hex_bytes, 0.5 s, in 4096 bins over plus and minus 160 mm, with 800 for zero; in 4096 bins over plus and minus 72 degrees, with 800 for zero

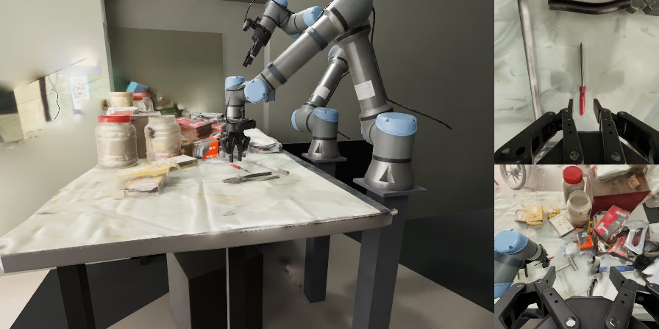R -5 -135 1313, -49 87 -11, -20 1 98, 88. L -48 251 1101, 0 100 1, -82 0 -58, 37. Camera 289, 0 24 97, 100 0 0

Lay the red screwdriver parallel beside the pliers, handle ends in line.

8008008008008008000008027FE8A2800800800973
